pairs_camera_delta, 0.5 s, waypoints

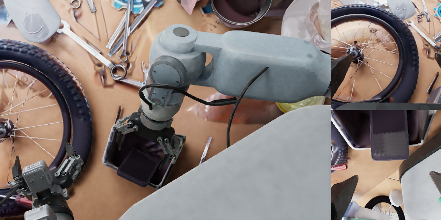R -54 102 989, -25 66 71, 91 41 -6, 93. L -254 76 960, -30 -67 68, 93 -36 6, 101. Camera 1206, 0 -16 -99

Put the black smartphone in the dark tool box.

R: position x=+0 y=-4 z=-12 rotation rx=-0.2 ry=+0.1 rz=-0.1 grip=+1
